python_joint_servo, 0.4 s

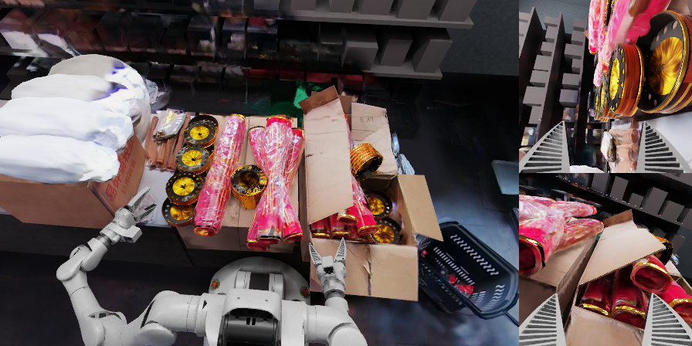R joints -146 -11 10 -165 -6 -22 0, 349 -264 404, 92 -1 -39, 12 -94 31, 119. L joints 92 44 -42 -69 41 -69 -10, 495 492 413, 89 -42 -17, -19 -2 -98, 100. Camera -136 -24 1572, 57 4 -82, 7 -100 1
right.servo_j([-2.555, -0.185, 0.174, -2.880, -0.103, -0.393, -0.004])
right.gripper.move(0.119)
left.servo_j([1.599, 0.773, -0.737, -1.200, 0.708, -1.196, -0.176])
left.gripper.move(0.100)

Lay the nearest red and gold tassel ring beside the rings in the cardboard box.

left.servo_j([1.555, 0.836, -0.711, -1.128, 0.922, -1.230, 0.017])
left.gripper.move(0.102)
